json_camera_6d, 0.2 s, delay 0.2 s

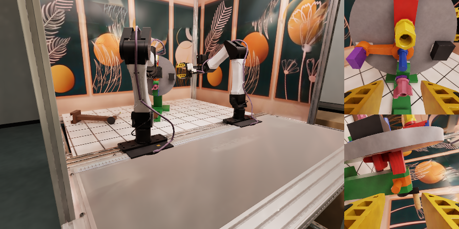R 39 -299 1298, -98 11 -16, -10 -99 -6, 47. L -107 -232 1105, 2 0 100, 100 -1 -2, 47. Camera 328, 0 -96 -26
{"right": {"position": [0.039, -0.299, 1.298], "rotation": [0.169, 0.046, -0.984, -0.098, -0.993, -0.063], "gripper": 0.047}, "left": {"position": [-0.107, -0.232, 1.105], "rotation": [-0.014, -1.000, -0.002, 1.000, -0.014, -0.015], "gripper": 0.047}}

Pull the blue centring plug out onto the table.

{"right": {"position": [0.034, -0.305, 1.312], "rotation": [0.081, -0.373, -0.924, -0.225, -0.910, 0.347], "gripper": 0.044}, "left": {"position": [-0.108, -0.232, 1.105], "rotation": [-0.014, -1.000, -0.002, 1.000, -0.013, -0.015], "gripper": 0.048}}
